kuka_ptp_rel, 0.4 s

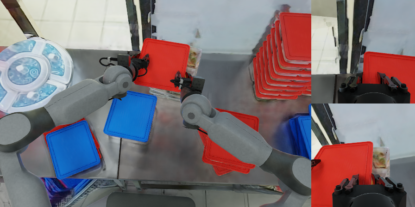R joints 21 47 -53 99 122 -15 59, 692 -103 296, 79 13 -60, 2 -98 -18, 33. L joints -40 -62 81 -77 -129 13 -36, 768 63 296, 80 -20 -57, -13 -98 16, 36. Camera 117 -35 1261, 41 3 -91, 7 -100 0

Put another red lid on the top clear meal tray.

R: PTP_REL {A1 -0.36, A2 0.12, A3 -0.17, A4 -2.20, A5 -0.36, A6 0.39, A7 -0.29}
R: GRIP(30.9)
L: PTP_REL {A1 1.25, A2 -3.44, A3 0.01, A4 5.17, A5 0.68, A6 1.15, A7 2.86}
L: GRIP(34.2)
